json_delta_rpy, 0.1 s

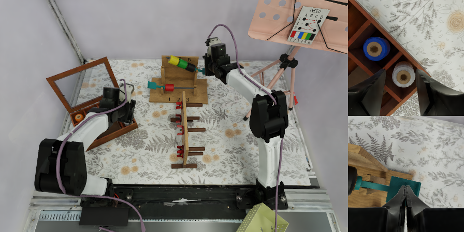R 581 -119 132, 80 16 -58, 21 -98 2, 0. L 346 256 80, 63 -17 -76, -28 -96 -1, 45. Camera -125 44 896, 50 0 -87, 1 -100 1

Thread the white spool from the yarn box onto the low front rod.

{"left": {"position": {"x": -0.1, "y": 0.5, "z": 0.0}}}
